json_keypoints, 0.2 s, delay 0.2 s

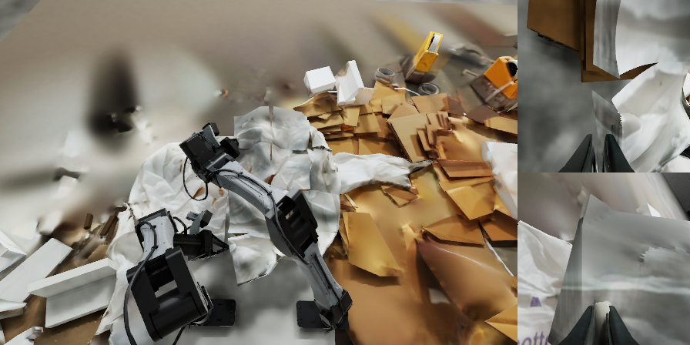R 479 115 223, 86 -36 -35, 2 -68 73, 9. L 162 131 122, 15 -80 -58, -1 -59 81, 9. Camera -93 41 916, 55 -1 -83, 2 -100 2
{"right": {"points": [375.7, 157.8, 265.8, 479.2, 124.6, 213.0, 479.7, 105.1, 234.0]}, "left": {"points": [144.1, 227.2, 192.2, 162.1, 123.0, 133.8, 162.2, 139.8, 110.8]}}

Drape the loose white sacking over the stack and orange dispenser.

{"right": {"points": [376.6, 156.3, 264.2, 479.6, 119.2, 214.1, 480.0, 105.8, 228.9]}, "left": {"points": [143.6, 227.1, 192.0, 161.5, 125.3, 130.3, 161.6, 137.1, 114.1]}}
